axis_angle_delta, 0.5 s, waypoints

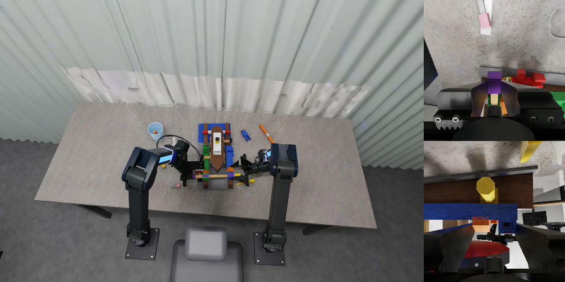R 330 -109 77, -8 93 -37, -99 -5 10, 58. L 299 93 79, -10 -35 -93, 99 7 -14, 20. Camera -82 -27 1173, 47 2 -88, 4 -100 0

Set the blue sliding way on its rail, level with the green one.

right position: 0.0 0.0 -0.2; rotation: 0.79 -0.57 -0.22 0.1; gripper: 7.1
left position: 0.1 -1.7 0.0; rotation: -0.01 -0.44 -0.90 0.9; gripper: 0.0
